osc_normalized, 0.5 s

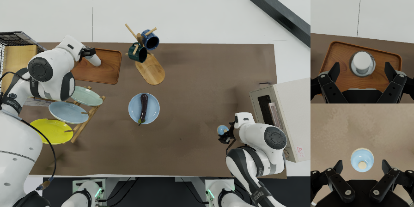R 390 -390 57, 1 0 -100, 72 -69 0, 87. L 795 356 175, 58 6 -81, 10 -100 0, 87. Camera 444 -6 866, 12 0 -99, 0 -100 0

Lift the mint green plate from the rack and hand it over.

[-0.025, 0.346, 0.163, -0.032, -0.139, 0.194, -0.88, -0.229, 0.002, 0.167, 0.011, 0.148, 0.188, -0.74]
